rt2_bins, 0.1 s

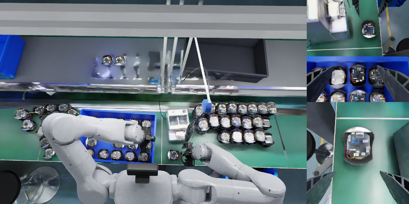R 154 -221 48, 0 34 -94, 100 1 0, 79. L 217 -8 172, -1 -36 -93, -100 3 0, 80. Camera 71 -45 1254, 35 2 -94, 2 -100 -1

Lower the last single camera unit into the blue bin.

0 128 125 129 128 128 128 9 127 123 128 128 128 128 9
